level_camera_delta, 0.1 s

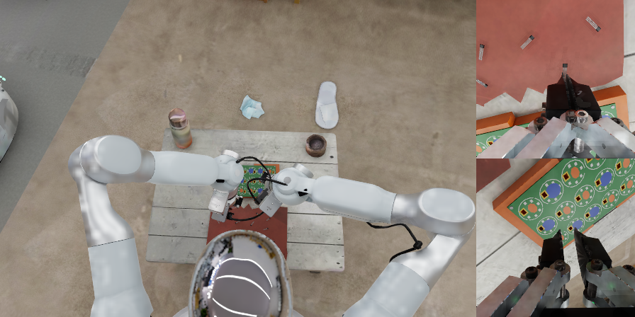R 87 1195 534, -15 89 43, -78 -38 50, 12. L -37 1250 465, 3 100 4, -94 1 33, 1. Camera 1602, -1 89 46, 100 1 0

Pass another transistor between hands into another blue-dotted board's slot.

R488492481512485495501 L504490508497484500499
